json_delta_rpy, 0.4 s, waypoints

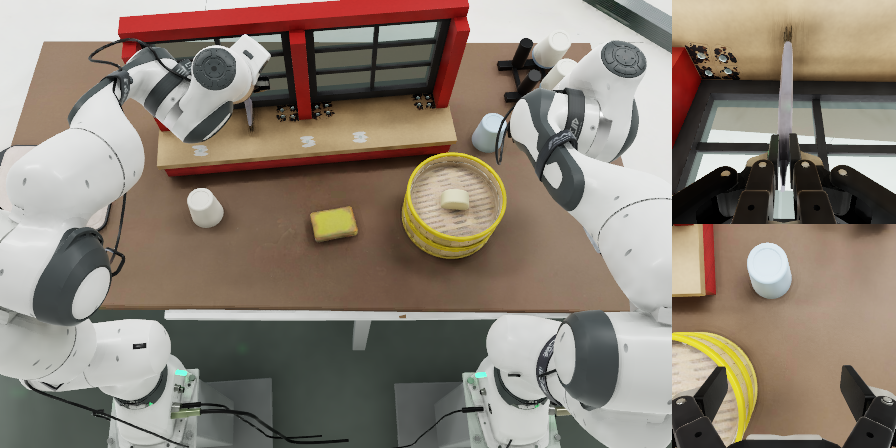R 461 -439 205, 27 2 -96, 7 -100 0, 88. L 597 195 199, 56 4 -83, -10 99 -2, 11. Camera -175 -22 1135, 42 1 -91, 0 -100 -1

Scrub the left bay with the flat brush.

{"right": {"position": {"x": 0.0, "y": -0.1, "z": 0.0}}, "left": {"position": {"x": -13.0, "y": 66.0, "z": -10.0}, "rotation": {"roll": 0.5, "pitch": 1.0, "yaw": -0.1}, "grip": 0.00}}
